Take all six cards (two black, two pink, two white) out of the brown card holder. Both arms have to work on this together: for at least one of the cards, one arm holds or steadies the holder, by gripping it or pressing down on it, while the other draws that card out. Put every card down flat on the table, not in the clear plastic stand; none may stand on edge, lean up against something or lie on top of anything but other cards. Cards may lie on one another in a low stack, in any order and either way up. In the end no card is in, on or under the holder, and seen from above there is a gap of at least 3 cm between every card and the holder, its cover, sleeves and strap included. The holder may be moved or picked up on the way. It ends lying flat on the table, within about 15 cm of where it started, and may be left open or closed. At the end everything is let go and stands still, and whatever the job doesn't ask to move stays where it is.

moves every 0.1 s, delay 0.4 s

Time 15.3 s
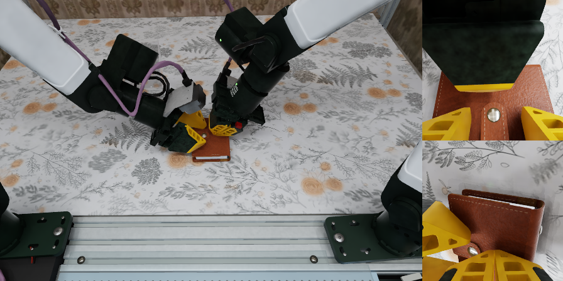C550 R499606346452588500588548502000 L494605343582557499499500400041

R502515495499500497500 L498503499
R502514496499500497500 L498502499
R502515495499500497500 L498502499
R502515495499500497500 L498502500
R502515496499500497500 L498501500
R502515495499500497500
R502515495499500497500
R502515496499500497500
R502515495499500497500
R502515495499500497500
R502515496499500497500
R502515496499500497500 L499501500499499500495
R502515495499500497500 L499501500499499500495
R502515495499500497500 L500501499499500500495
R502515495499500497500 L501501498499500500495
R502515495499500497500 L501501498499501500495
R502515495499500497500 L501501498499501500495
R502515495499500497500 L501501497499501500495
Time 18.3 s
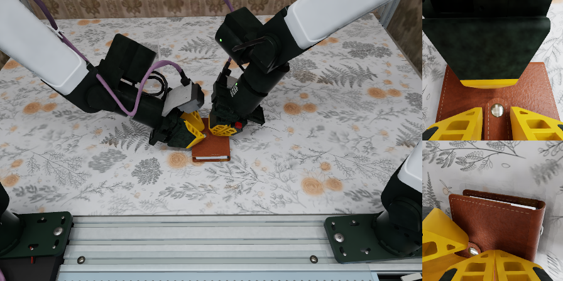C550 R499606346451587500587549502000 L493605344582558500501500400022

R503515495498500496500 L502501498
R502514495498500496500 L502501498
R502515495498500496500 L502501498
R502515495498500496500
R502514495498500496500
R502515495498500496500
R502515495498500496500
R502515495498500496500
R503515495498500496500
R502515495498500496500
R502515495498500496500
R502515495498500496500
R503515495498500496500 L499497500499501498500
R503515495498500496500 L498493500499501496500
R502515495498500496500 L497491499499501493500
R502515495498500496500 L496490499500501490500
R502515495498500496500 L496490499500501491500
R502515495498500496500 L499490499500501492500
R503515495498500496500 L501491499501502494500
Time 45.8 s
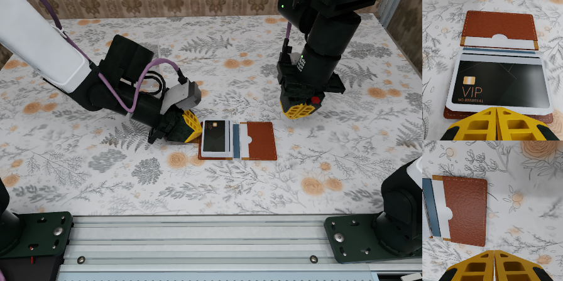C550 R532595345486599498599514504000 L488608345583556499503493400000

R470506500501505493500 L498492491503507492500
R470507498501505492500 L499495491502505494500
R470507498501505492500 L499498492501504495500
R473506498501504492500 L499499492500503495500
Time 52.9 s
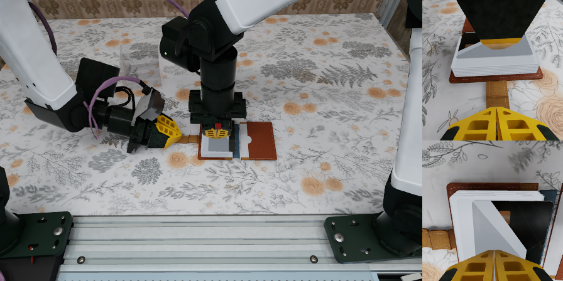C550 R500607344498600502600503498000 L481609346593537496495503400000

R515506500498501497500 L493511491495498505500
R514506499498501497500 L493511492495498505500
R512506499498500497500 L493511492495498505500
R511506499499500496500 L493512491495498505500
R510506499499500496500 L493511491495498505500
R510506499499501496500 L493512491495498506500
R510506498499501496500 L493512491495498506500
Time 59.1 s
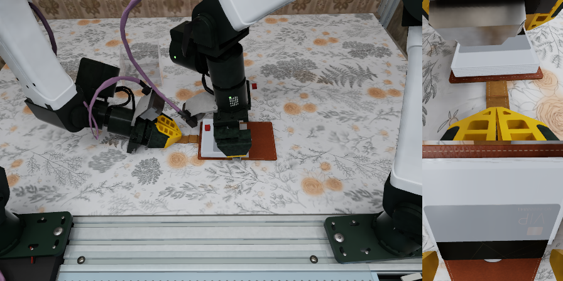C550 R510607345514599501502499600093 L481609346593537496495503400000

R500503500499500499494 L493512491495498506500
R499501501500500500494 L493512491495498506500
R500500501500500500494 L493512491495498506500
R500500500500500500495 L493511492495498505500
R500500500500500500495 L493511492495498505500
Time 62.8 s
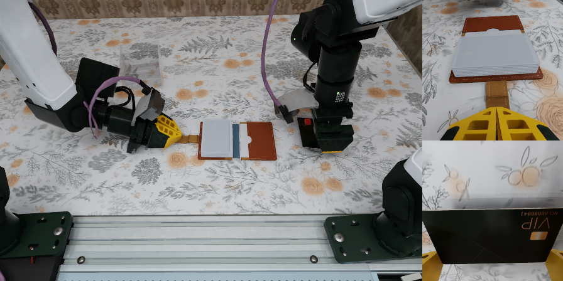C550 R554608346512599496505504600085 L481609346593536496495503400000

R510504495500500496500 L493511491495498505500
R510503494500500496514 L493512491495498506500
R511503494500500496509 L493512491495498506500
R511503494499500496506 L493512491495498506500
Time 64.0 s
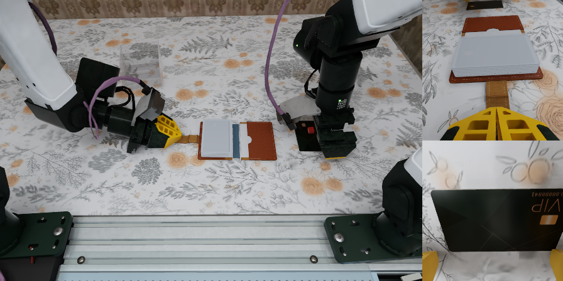C550 R556611346514599499502500600093 L481609346593536496495503400000

R452480493503581507494 L493512490495498506500
R441482491502588509494 L493512491495498506500
R433484489501593510494 L494511491495498505500
R422487490500590510494 L494510493496498505500
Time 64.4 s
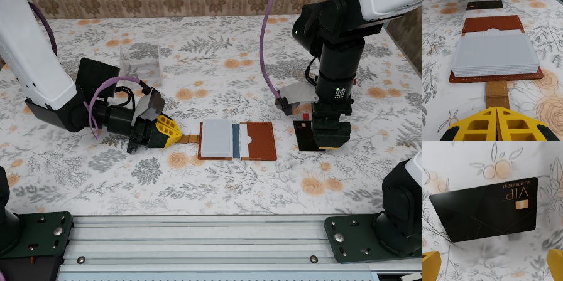C550 R553604348513599502524495597088 L481609346593536496495503400000

R412490491500588510494 L494510493496498505500
R408496491499569508494 L494510493496498505500
R407502491498552506494 L494510493496498505500
R416508491497535504494 L494510494496498505500
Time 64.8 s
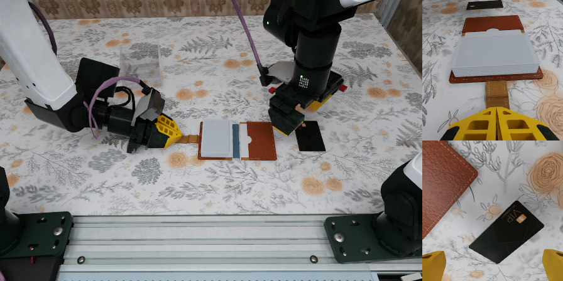C550 R537599348507600503583493555078 L481609346593537496495503400000

R433511492496524503494 L494509494496498505500
R450511494496517502494 L494509494496498505500
R456510496497511502494 L494509494496498505500
R462509495497507502494 L494509494495498505500
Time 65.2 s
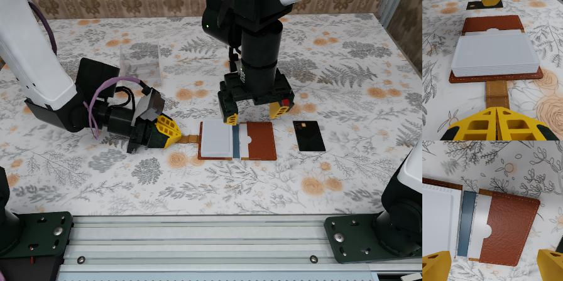C550 R514599347503600504599497515070 L481610346593537497495503400000

R468509494497505501494 L494509494495498505500
R478506494497504501494 L494509494495498505500
R485504494497504501494 L495509494495498505500
R490502494497503501494 L495509494495498505500
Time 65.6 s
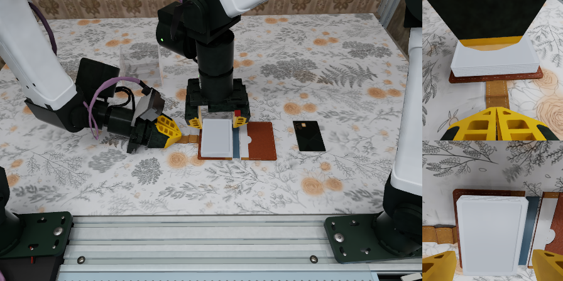C550 R499602347502600503600498502062 L481610346593537497495504400000

R490502494497503501494 L495509494495498505500
R490502494497502501494 L494509494495498505500
R490502494497502501494 L494509494495498505500
R493502494497501501494 L494509494495498505500
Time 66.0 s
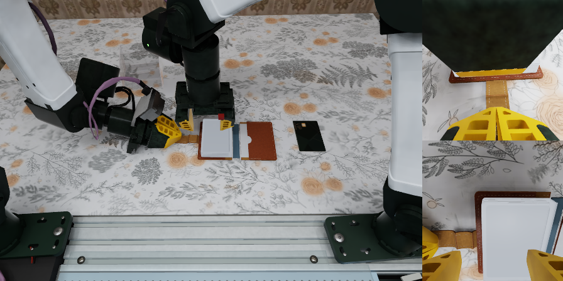C550 R495604347502600503600498499053 L481610346593537497495504400000

R497501494497501500494 L495509494495498505500
R499501496498501500494 L495509494495498505500
R500500498499500499494 L495509494495498505500
R501500498500500499494 L494509494495498505500
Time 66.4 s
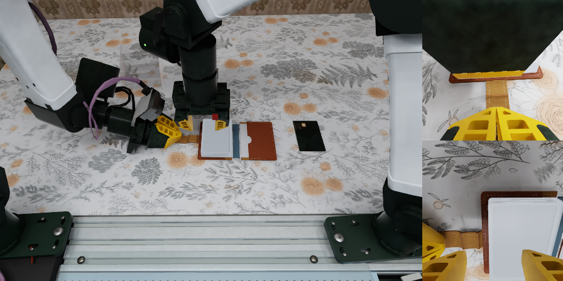C550 R493604346500600502600500498043 L481610346593537497495504400000

R501500499500499499494 L494509494495498505500
R502500500500500500494 L494509494495498505500
R502500500500500500494 L495509494495498505500
R501500501500500500494 L494509494495498505500
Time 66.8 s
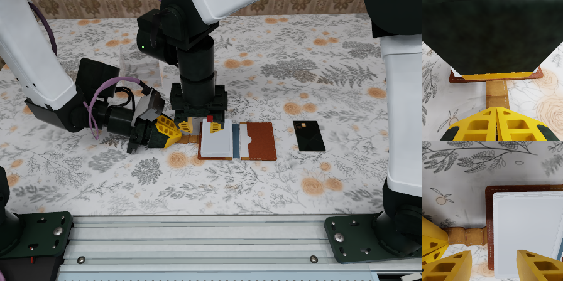C550 R492604345500600500600500497035 L481610346593537497495504400000

R502500501500500500494 L494509494495498505500
R502500500500500500494 L494509494495498505500
R502500501500500500494 L495509493495498505500
R501500501500500500494 L495509493495498505500
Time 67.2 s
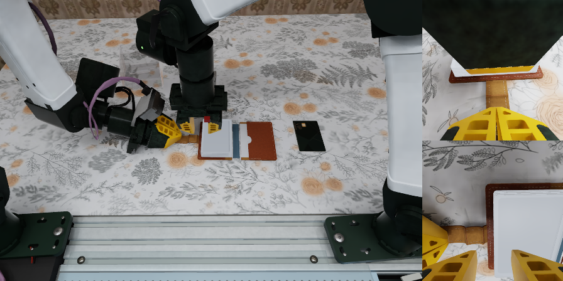C550 R492604345501600500600499497027 L481610346593537497495504400000

L495509494495498505500
L494509494495498505500
L494509494495498505500
L494509494495498505500
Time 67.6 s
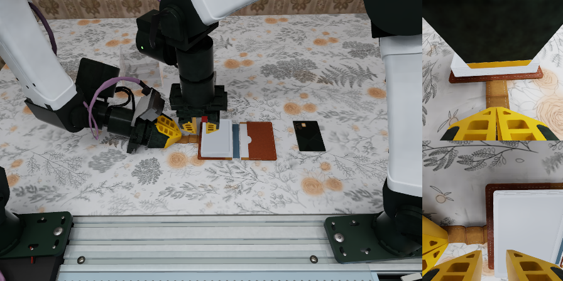C550 R492604345501600500600499497018 L481610346593537497495504400000

R501503500500500498495 L494509494495498505500
R501506500500500497495 L495509494495498505500
R501509500500500495500 L495509493495498505500
R501509501500500495500 L495509494495498505500
R500506501500500496500 L494509494495498505500
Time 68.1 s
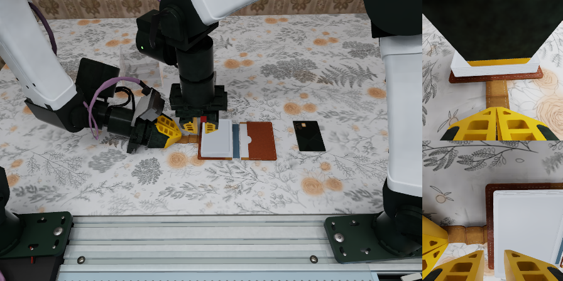C550 R492604345501600500600499497014 L481610346593537497495504400000

R498501502 L494509494495498505500
R498499503 L494509494495498505500
R498499503 L494509494495498505500
R498500502 L494509494495498505500
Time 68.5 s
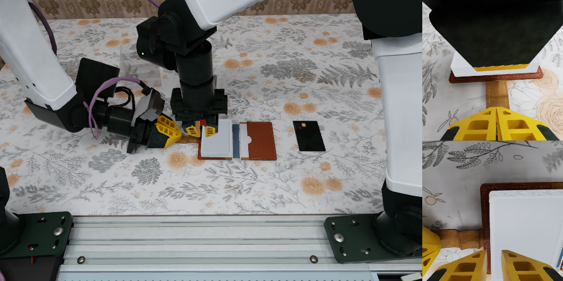C550 R493607344504600498600496497012 L481610346593537497495504400000

R499500502 L495509494495498505500
L495509493495498505500
L495509493495498505500
L494509494495498505500
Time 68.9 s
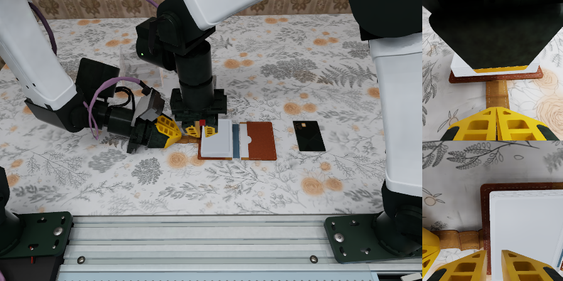C550 R492607345504600498600496497012 L481610346593537497495504400000

L494509494495498505500
L494509494495498505500
L494509494495498505500
L494509494495498505500
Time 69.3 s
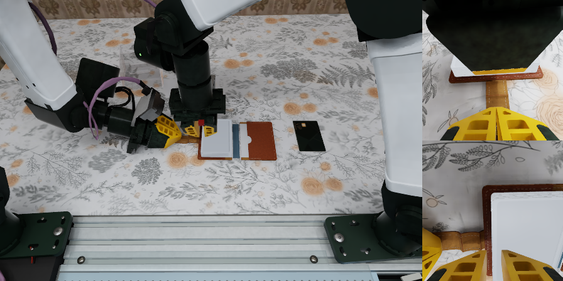C550 R492607345505600499600495497012 L481610346593537497495504400000

R499502500 L495509494495498505500
R499505500 L495509493495498505500
R499504500 L495509494495498505500
R499503501 L494509494495498505500
R498502501 L494509494495498505500
R498501501 L494509494495498505500
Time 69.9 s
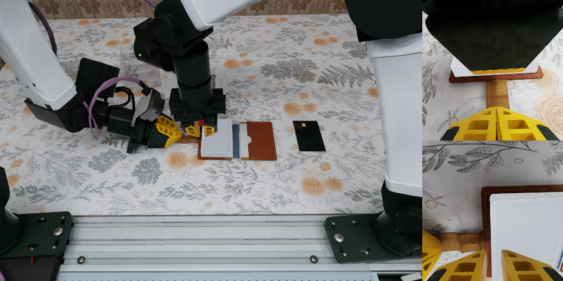C550 R493607345505600499600494497012 L481610346593537497495504400000

R498501501500500500494 L495509494495498505500
R498501501500500501494 L495509494495498505500
R498501501 L495509494495498505500
L494509494495498505500
L494509494495498505500
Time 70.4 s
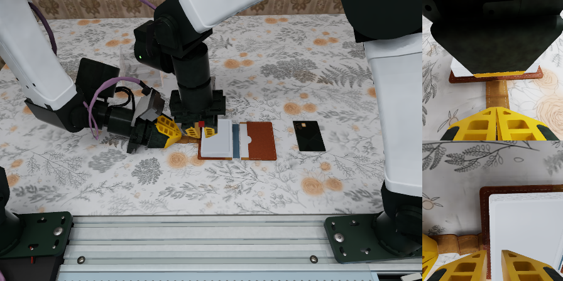C550 R493608345506600499600494497009 L481610346593537497495504400000

L494509494495498505500
R497499501500500504500 L494509494495498505500
R496498502501499507500 L495509494495498505500
R495494502501499511500 L495509494495498505500
R494490501501498514500 L495509494495498505500
R500485500500499518500 L494509494495498505500
R507480499500499520500 L494509494495498505500
R506481499500499517500 L494509494495498505500
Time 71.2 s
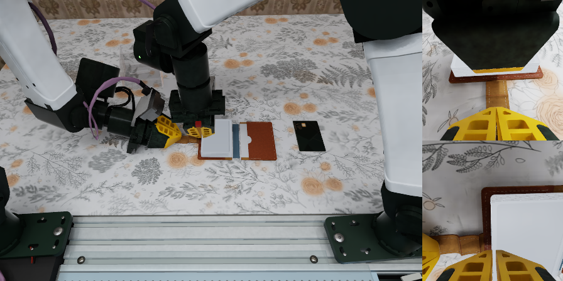C550 R492608345505600499600495497003 L481610346593537497495504400000

R505484499499499511500 L495509494495498505500
R504490499499499505500 L495509494495498505500
R504493499499499503500 L494509494495498505500
R504493499499499503500 L494509494495498505500
